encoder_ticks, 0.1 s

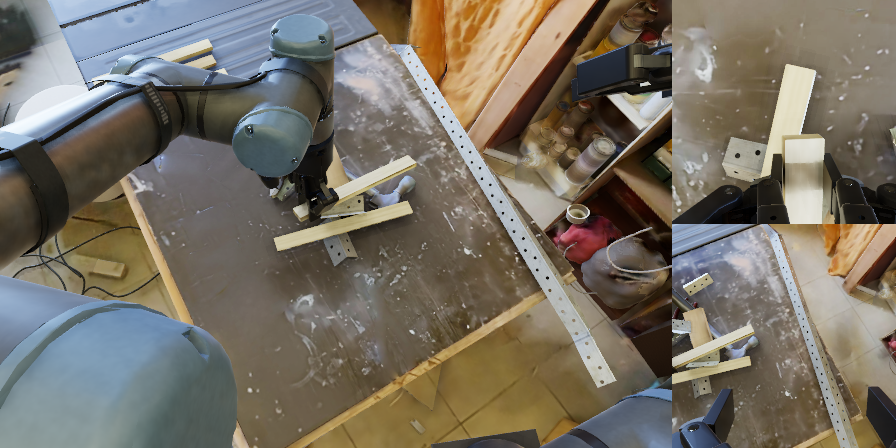R joints -73 -53 -112 -77 82 15, 369 -347 439, 49 -1 -87, -2 -100 -1, 87. L joints -111 -113 -100 -68 85 -136, 459 -57 80, -20 -1 -98, 89 42 -19, 28. Camera 91 -13 779, 43 -11 -90, -13 -99 6
1214,1442,777,1174,2980,2221,87,787,759,916,1272,3021,503,28

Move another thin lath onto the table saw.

1214,1442,777,1174,2980,2221,88,787,787,942,1222,3021,504,0
